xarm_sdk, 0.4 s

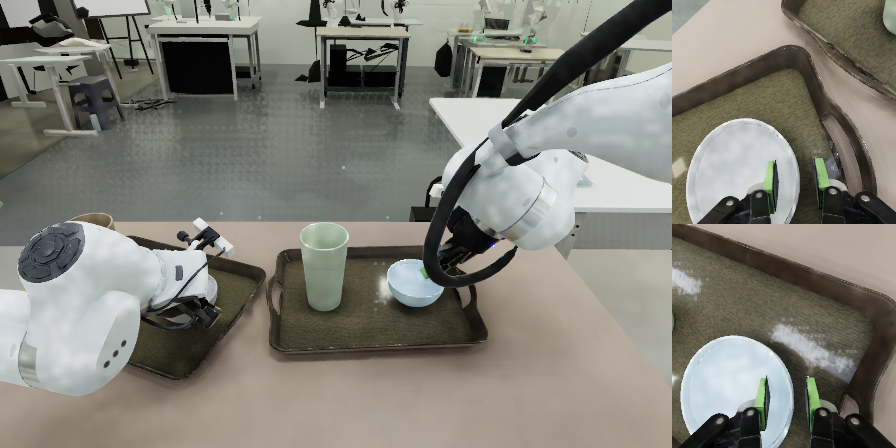R 529 -244 52, 25 38 -89, 48 -84 -23, 35. L 431 195 47, 56 -15 -82, -55 -80 -23, 36. Camera -81 -25 568, 83 -2 -55, -2 -100 2
right.set_servo_cartesian([528.9, -244.0, 51.8, -165.7, -23.3, 24.1])
right.set_gripper_position(343)
left.set_servo_cartesian([431.0, 195.1, 47.1, -164.5, -32.0, -43.0])
left.set_gripper_position(350)

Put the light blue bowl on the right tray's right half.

right.set_servo_cartesian([520.7, -258.3, 90.5, -165.7, -23.3, 24.1])
right.set_gripper_position(409)
left.set_servo_cartesian([409.8, 196.6, 101.4, -164.6, -31.9, -43.1])
left.set_gripper_position(476)
